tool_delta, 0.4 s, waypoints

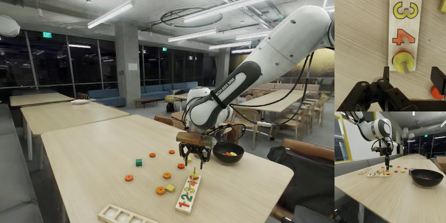R 117 410 648, -2 100 -2, -93 -1 36, 60. Camera 482, 0 24 97, 100 1 0

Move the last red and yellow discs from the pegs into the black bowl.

R501495548501498502499
